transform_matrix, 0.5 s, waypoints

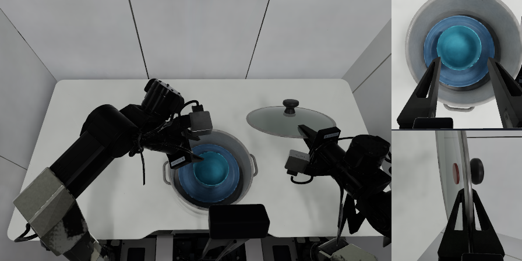R 289 -229 233, 89 27 -37, 39 0 92, 6. L 234 41 239, 12 -63 -77, -98 -17 -2, 52. Camera 6 53 764, 47 -2 -88, -1 -100 1
right matrix: -0.251 0.387 0.887 0.289 0.962 -0.003 0.273 -0.229 0.109 0.922 -0.371 0.233; gripper: 0.006
left matrix: 0.123 -0.985 0.124 0.234 -0.760 -0.174 -0.627 0.041 0.638 -0.017 -0.770 0.239; gripper: 0.052

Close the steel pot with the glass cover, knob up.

right matrix: -0.499 0.172 0.850 0.245 0.864 0.027 0.502 -0.148 0.063 0.985 -0.162 0.238; gripper: 0.000
left matrix: 0.364 -0.907 0.211 0.241 -0.593 -0.400 -0.699 0.040 0.718 0.130 -0.684 0.265; gripper: 0.057
